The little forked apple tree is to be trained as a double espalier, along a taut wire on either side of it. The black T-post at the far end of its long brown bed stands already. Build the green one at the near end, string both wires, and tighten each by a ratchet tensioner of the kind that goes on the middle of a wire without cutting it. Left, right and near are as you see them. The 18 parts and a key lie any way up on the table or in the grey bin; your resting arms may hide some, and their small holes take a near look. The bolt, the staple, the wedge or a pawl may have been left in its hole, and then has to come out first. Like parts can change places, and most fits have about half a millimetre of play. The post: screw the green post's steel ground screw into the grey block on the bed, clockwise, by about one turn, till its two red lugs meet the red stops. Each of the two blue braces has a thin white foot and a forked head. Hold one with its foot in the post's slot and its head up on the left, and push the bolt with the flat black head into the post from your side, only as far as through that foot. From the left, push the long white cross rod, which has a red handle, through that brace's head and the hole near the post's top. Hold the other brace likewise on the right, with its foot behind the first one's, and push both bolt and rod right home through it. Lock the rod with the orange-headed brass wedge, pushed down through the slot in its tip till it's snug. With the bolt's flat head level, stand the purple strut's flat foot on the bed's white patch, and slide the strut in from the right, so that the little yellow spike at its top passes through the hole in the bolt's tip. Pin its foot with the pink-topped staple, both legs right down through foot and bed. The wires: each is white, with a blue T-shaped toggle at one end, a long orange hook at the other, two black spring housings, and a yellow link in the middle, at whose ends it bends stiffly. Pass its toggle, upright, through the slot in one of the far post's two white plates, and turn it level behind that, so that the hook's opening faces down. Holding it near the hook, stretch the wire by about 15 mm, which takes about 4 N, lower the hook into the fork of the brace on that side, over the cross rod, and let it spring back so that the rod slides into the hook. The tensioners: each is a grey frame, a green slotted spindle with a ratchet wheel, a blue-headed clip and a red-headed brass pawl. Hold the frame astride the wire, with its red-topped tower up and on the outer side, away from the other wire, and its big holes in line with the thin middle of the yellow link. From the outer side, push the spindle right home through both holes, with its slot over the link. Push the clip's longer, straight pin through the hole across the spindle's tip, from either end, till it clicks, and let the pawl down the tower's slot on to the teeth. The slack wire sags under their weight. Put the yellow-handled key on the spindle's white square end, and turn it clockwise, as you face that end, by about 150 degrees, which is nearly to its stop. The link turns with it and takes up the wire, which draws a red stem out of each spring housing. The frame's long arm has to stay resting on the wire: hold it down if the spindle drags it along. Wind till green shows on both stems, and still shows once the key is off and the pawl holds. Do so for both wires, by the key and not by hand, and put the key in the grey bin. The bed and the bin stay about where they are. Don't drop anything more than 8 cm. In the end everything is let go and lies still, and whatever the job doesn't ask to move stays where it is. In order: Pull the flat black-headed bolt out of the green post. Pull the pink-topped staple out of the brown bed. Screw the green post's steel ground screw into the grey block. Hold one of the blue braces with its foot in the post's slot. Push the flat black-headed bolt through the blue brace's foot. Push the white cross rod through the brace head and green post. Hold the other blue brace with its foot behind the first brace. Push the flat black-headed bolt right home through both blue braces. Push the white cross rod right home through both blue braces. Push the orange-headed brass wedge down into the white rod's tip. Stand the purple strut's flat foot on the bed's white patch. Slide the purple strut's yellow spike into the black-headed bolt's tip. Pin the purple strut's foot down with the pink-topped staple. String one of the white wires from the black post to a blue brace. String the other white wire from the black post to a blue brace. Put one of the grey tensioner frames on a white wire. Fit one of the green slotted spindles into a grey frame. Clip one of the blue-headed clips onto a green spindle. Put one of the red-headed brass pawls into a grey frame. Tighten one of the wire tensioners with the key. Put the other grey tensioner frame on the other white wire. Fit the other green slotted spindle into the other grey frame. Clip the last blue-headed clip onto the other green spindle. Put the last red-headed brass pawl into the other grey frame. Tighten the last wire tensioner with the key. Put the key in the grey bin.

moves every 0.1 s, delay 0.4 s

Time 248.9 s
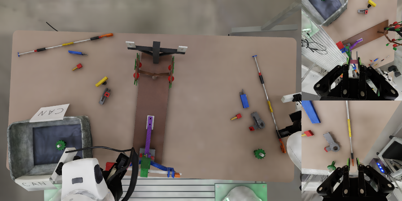C588 R625698219507597475596500527029e600575134 L480637212521597512548480585031e409585103

L513511520496495494490
L516518531494495491490
L513525529494495491490
L511528519495495491490
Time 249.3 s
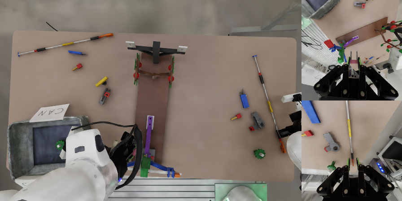C588 R625698219507597475596500527029e600575134 L485638220528596507543481588031e409581113

L509532514495495491490
L506535511495495491490
L503537507495495491490
L501538502495495491490
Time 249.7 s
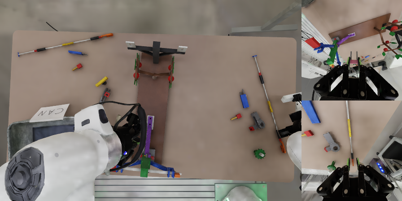C588 R625698219507597475596500527029e600575134 L491647230539592501534484593031e409578124

L501537501495494491490
L500538502495495491490
L500538502495495491490
L500523501497497495490
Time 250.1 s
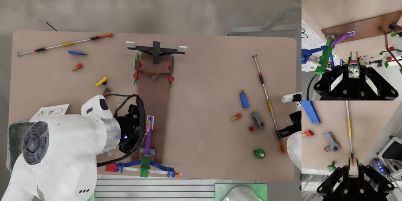C588 R625698219507597475596500527029e600575134 L493661233551586497525488596031e408577131

L500523501497497495490
L501524500496496494490
L500533500495496493490
L499523502497497496490
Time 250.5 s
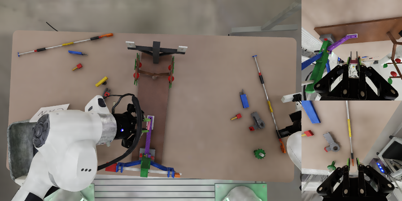C588 R625698219507597475596500527029e600575134 L493675233560579495518493598031e407577138

L500513501499498498490
L500512500499498498490
L499517499498498498490
L499515501
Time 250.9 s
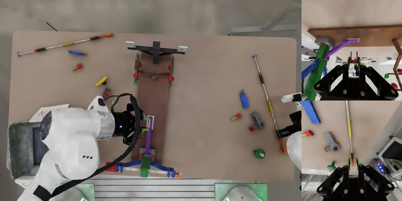C588 R625698219507597475596500527029e600575134 L493684233567574493514497599031e407577144

L499511501499499499490
L500507500
L500509500
L499510500
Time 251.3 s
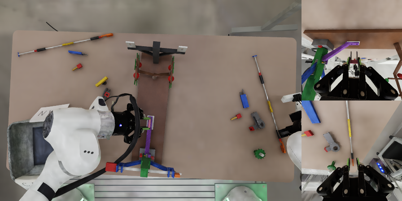C588 R625698219507597475596500527029e600575134 L493688233569572493512498599031e407577147

L500511500
L499510500
L499507500
L499504499
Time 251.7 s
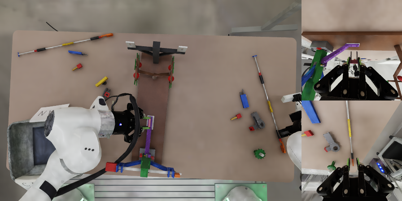C588 R625698219507597475596500527029e600575134 L494690233569572493511498599031e407577150

L499503499
L499503499
L499503499
L499503499
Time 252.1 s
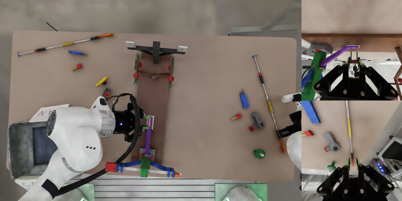C588 R625698219507597475596500527029e600575134 L494692233569572493511498599031e407578151

L500503500
hold
hold
hold
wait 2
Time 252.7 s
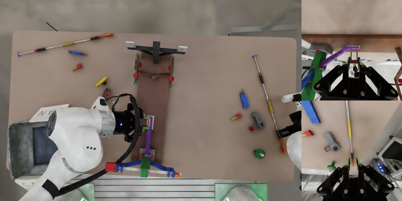C588 R625698219507597475596500527029e600575134 L493693233569572493511499599031e407578151

L499503500
L499506500
L499505499
L500504499
L500503499501500500490
L500505499
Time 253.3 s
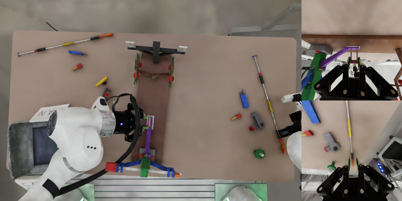C588 R625698219507597475596500527029e600575134 L493694233569572493511499599031e407578152

L500505499
L500505500
L500505501
L500503500
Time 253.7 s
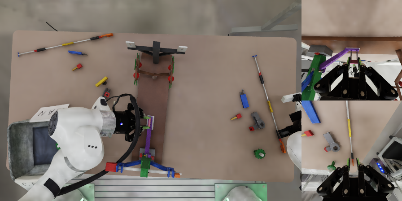C588 R625698219507597475596500527029e600575134 L493695233569572494511498599031e407578153

hold
hold
hold
L500501500
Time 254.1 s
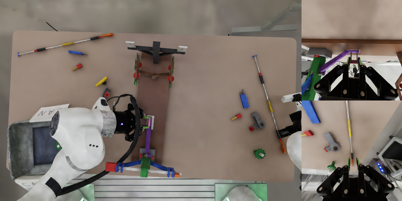C588 R625698219507597475596500527029e600575134 L493697233569572494511498599031e407578154

L500503500
L500504500
L499505500
L499504500
L498503501
L498502501
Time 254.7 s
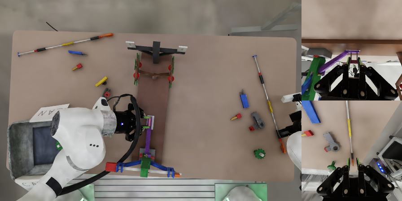C588 R625698219507597475596500527029e600575134 L494697233569572494511498599031e407578155

L498502501
L498502501
L498502501
L498502501
L498501500
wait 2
L499503500501501500490
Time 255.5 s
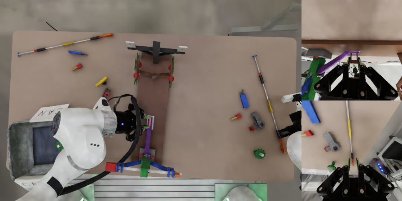C588 R625698219507597475596500527029e600575134 L494698233569572494511498599031e407579156

L499506500
L500506500500501500490
L501506500500502500490
L501508500
L501508501499502500490
L500506500
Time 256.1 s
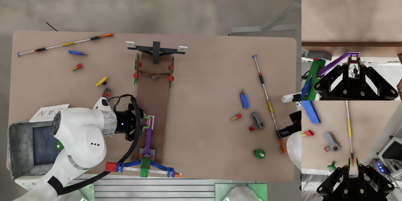C588 R625698219507597475596500527029e600575134 L493699233569572494512498599031e407579157

L500504500
L499504500
L499503500
L499504500
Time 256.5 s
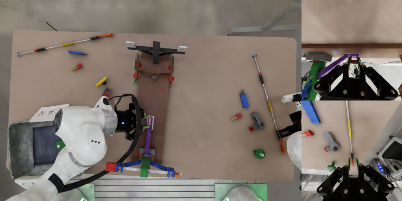C588 R625698219507597475596500527029e600575134 L494701233569571491514498599031e407579159

L499504500
L499503500
L499503500
L499504500
L499504500
L499503500
L499503500
L499504500
L499504500500500501514
L499503500500500501513
L499503500500500501513
L503500499500500500508
L505497500
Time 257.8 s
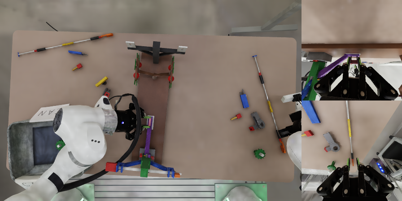C588 R625698219507597475596500527029e600575134 L494701233569571491514498599031e406580159

L503498500
hold
hold
hold
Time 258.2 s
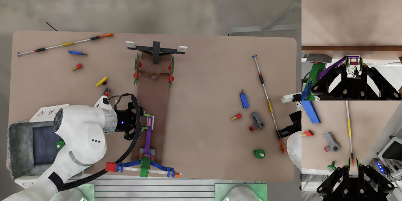C588 R625698219507597475596500527029e600575134 L493702233569572492515498599044e406580160

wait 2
L496495500
L492490500
L487485500
L485484500499501499500
L491491500
L497498499
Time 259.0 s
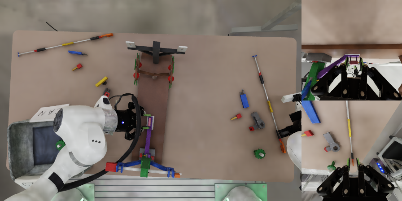C588 R625698219507597475596500527029e600575134 L492700234569572493514497599044e406579158

L501503498
hold
hold
hold
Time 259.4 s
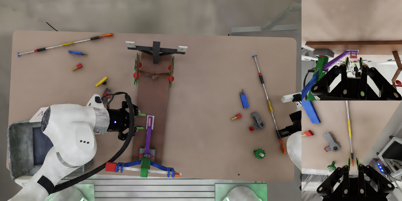C588 R625698219507597475596500527029e600575134 L489695234570571492514498599044e406578153

hold
hold
hold
R499508497
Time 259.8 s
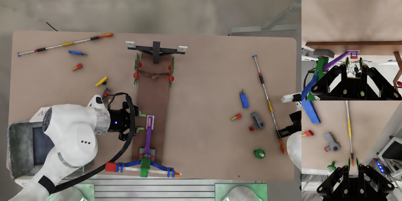C588 R625698219507596475596500527029e600575134 L489696234569571491514498599044e406578154

R499516494499501502500
R500523492
R501523494
R501515496
R500510497
R501503500500500500471
R501502500499500500471
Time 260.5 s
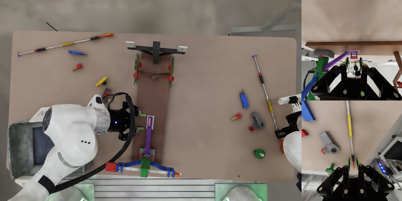C588 R625707216504596474597503526029e601575137 L489696234569571491515498599044e406578154

R501500500500500500474
R501500500500500500484
R501499499500500500489
R501499499500500500489
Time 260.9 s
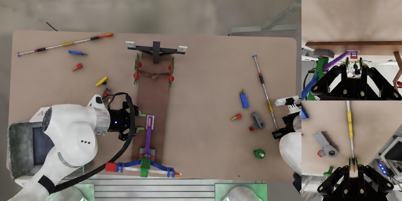C588 R625708216504596473597503526016e601575138 L489696234569571491515498599044e406578154

R501499499500500500489
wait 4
R500495500
R500491500
R500484500
R499482500
R499481500
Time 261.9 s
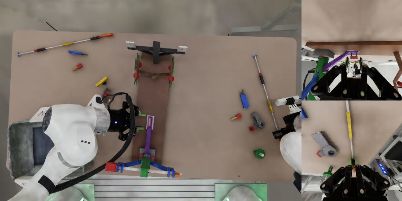C588 R625708216504596473597503526011e601575137 L489696234569571491515498599044e406578154

R499482501
R499490501
R498497501
R498502500
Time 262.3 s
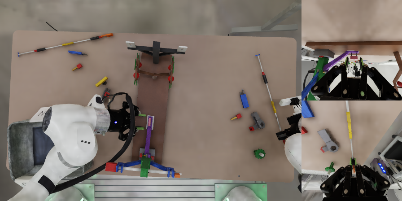C588 R625701216505596473597502526011e601575133 L489696234569571491515498599044e406578154

R499501501
R499501501
R499501502
hold
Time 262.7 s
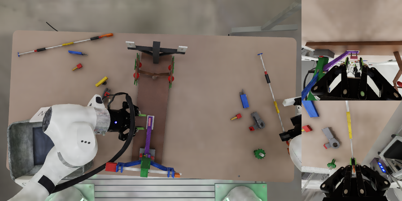C588 R625698216505596473597503526011e600575131 L489696234569571491515498599044e406578154

hold
hold
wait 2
R489494498499501505490 L496496501500500500481
R478487496499502509490 L493493503500500500481
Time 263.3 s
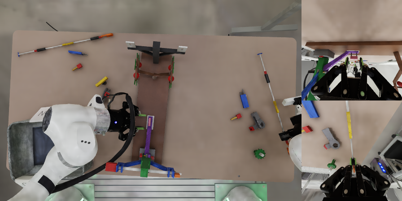C588 R625698216504596473597503526011e600575131 L489696234569571491515498599044e406578153

R470480495498503512490 L488490511500500500484
R470479493499503513490 L487491517500500500494
R475485494499502511490 L489493517
R478486495499502510490 L489494521
R475484495498502511490 L487493526
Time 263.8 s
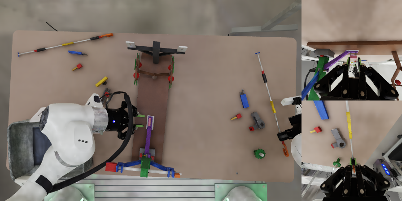C588 R617694215493596472596513523011e600575130 L486694236570571492515497599025e405578154

R470481495498502513490 L484491532
R484489496499501507490 L490496518
R484490496499501507490 L492496517499499501500
R478487495499502509490 L491494522500498503500
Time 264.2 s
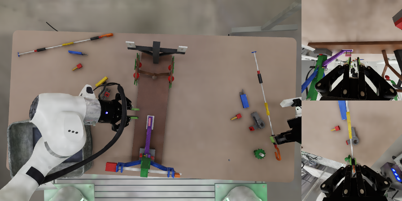C588 R606688214477593472594529519011e600576126 L481690246570571492514497599026e403579157

R471482494498503512490 L485491534500498503500
R484488495499502507490 L490496521
R484489496499502508490 L491497519499499503500
R478487495499502510490 L489494524500497506500
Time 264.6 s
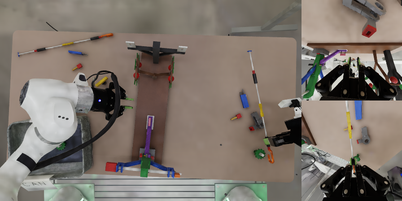C588 R597683213464589471589542516011e601576124 L477688255569572493513497599026e401580163

R471482494498502512490 L485491534500495508500
R483489496499501507490 L491497521499497504500
R483490496499502507490 L492499518499498504500
R478487495499502510490 L488496524500496506500
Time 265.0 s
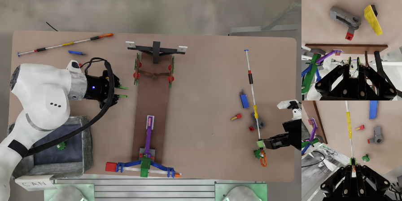C588 R587676211449581471582556513011e602576122 L470685268564577495509498600026e400582168

R470483493499503512490 L482494533500495508500
R483490495499502507490 L491497520499498504500
R483491495499502507490 L492500518499498504500
R477488495498502510490 L486500525500496505500
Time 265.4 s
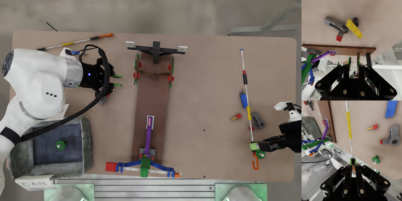C588 R579672211440575472576565510011e602576120 L466684276559581498505499600026e399584172

R470484494498502513490 L480499532500495507500
R483492495499501507490 L490500519499498504500
R483492496500502507490 L490502518499498505500
R477489495499502510490 L486502522500496506500
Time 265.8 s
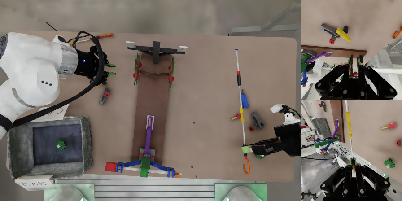C588 R570667209430566473567574507011e603577118 L460683286553585500500499600026e398586177

R469486493499503513490 L478504531500495507500
R482492495499502507490 L488504519499497503500
R482492496499502507490 L489504517500498504500
R476489495499502509490 L485506520500497506500
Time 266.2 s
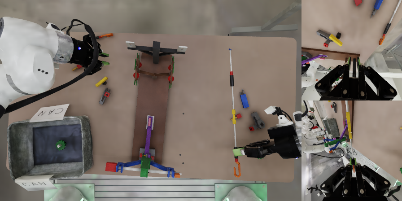C588 R560662208421555474556583504011e604577117 L454684296546589502496500600026e397590183

R468488494498502512490 L478509528500495508500
R482494496499502507490 L488506518499497504500
R481492497500502508490 L489506517500498504500
R474489495499503511490 L485507520500496505500
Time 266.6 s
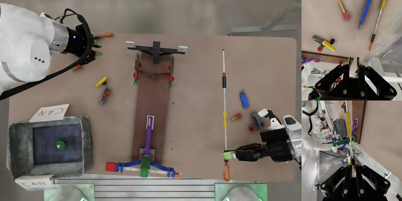C588 R551658207413544476545589501011e605577115 L447686305539592504491499600026e397594189

R468488492498503512490 L480511525500496506500
R469491493499503511490 L488512519499497504500
R468487495499503512490 L493510515500498504500
R469489495499503512490 L496510512500498503500
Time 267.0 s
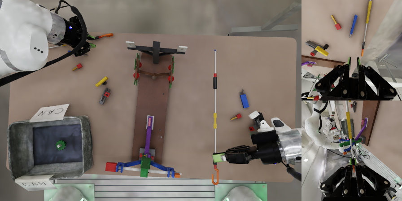C588 R541653206407530478531595499011e606578115 L440690313532595506486498599026e397599195

R470492495499502511490 L499510508
R472492497499502511490 L502508503
R475493498499502510490 L504505501
R484496498499502506490 L504503501
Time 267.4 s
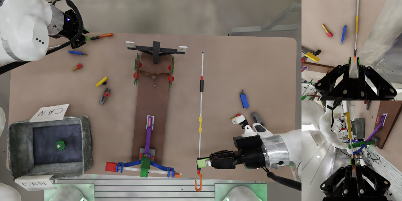C588 R528649204403514482515599496011e607578115 L435696320526596507482498598026e398605200

R488497499499501504490 L502501501
R488499500500501503490 L502499501
R486500500500500504490 L502498501
R489502501500500503490 L502498501
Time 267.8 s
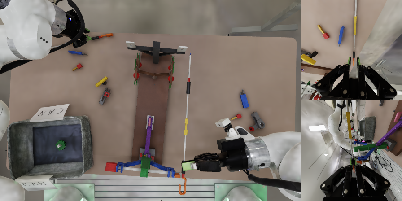C588 R518646203401501484501600495011e607577119 L435699321527596506482499598026e398607202

R492500502500501503490 L502499501
R496499500
R496501500
R497504502
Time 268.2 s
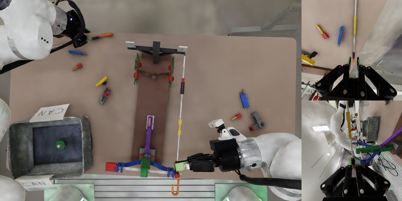C588 R513646204401496486496600495011e606576121 L436699321527596507482498598026e398607202

R496505503
R496505503
R497502501
hold
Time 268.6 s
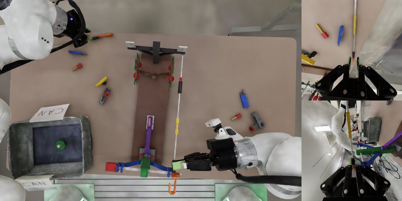C588 R512646205401495486495600495011e605576124 L436699321527596507482498598026e398607202

hold
hold
hold
R501500502
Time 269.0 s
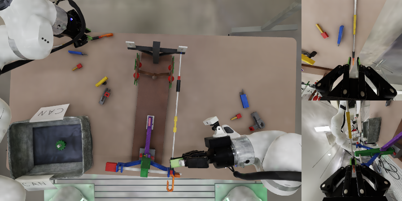C588 R511647205401495486495600495011e604576126 L436699321527596507482498598026e398607202

R503500505
R504500506
R503501503
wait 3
R502500502
